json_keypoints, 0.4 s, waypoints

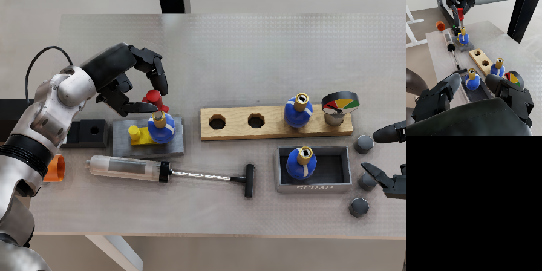R 270 -219 185, 39 82 -42, 90 -43 -1, 37, tips -13 59 130, -14 105 127, -47 42 59. L 361 96 169, -33 -70 -64, 91 -41 -2, 21, tips 6 70 123, 7 98 130, 45 42 56. Camera 8 -4 865, 39 4 -92, 2 -100 -3
{"right": {"points": [223.2, -317.6, 236.0, 243.8, -207.0, 185.3, 295.5, -231.7, 184.9], "thumb": [-12.8, 58.9, 129.6], "index": [-13.6, 105.0, 126.6], "middle": [-47.4, 42.1, 59.3]}, "left": {"points": [400.6, 179.4, 244.8, 380.1, 87.1, 168.1, 342.5, 104.0, 168.9], "thumb": [5.7, 69.7, 123.4], "index": [7.2, 98.1, 130.1], "middle": [45.1, 41.9, 55.6]}}

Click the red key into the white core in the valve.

{"right": {"points": [222.4, -318.1, 235.4, 241.3, -206.4, 185.0, 297.4, -233.5, 184.6], "thumb": [-12.6, 59.7, 129.5], "index": [-13.4, 104.3, 126.4]}, "left": {"points": [401.2, 179.5, 250.2, 376.0, 89.1, 174.4, 352.5, 99.5, 174.1], "index": [7.2, 98.3, 130.1]}}
